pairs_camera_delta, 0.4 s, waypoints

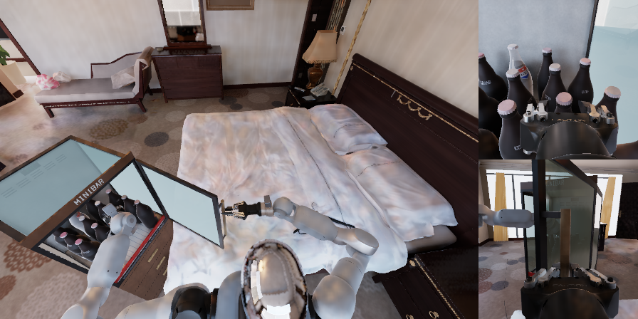R -81 260 920, -99 10 9, -1 -72 70, 17. L -719 291 1039, -68 2 73, 60 -57 57, 56. Camera 1261, 1 -70 -72

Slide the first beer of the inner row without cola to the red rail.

R: position x=+3 y=-3 z=+2 rotation rx=+0.2 ry=+0.4 rz=+0.4 grip=-17 | L: position x=-6 y=+2 z=+5 rotation rx=+0.4 ry=-0.3 rz=-0.4 grip=-42
